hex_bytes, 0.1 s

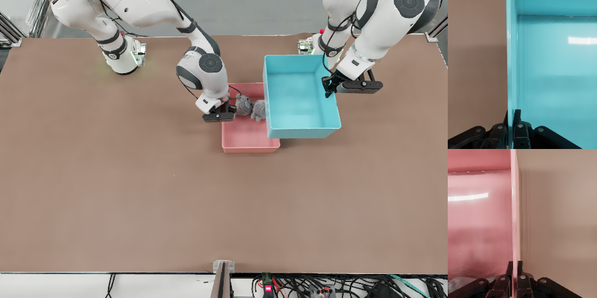R -20 863 458, 9 100 0, -100 9 0, 4. L 381 691 464, -7 100 0, -100 -7 0, 3. Camera 936, -2 94 34, 100 2 0

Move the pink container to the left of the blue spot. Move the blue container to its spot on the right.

800800800800800800FFE7F17FF7EE7FD80D7FCFFA
